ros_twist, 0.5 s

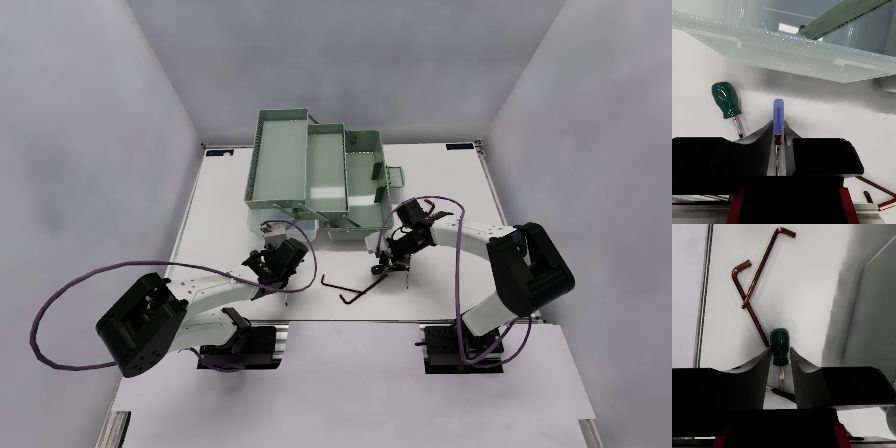R 206 -103 42, -17 67 -72, 98 20 -4, 28. L 226 206 36, 71 16 -69, 19 -98 -2, 16. Camera -119 23 854, 51 2 -86, 0 -100 -2

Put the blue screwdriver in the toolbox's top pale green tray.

right_twist: {linear: {x: -0.001, y: 0.000, z: 0.009}, angular: {x: 0.00, y: 0.01, z: 0.01}}
right_gripper: {position: 0.018}
left_twist: {linear: {x: 0.000, y: 0.000, z: 0.009}, angular: {x: -0.01, y: 0.00, z: 0.00}}
left_gripper: {position: 0.001}
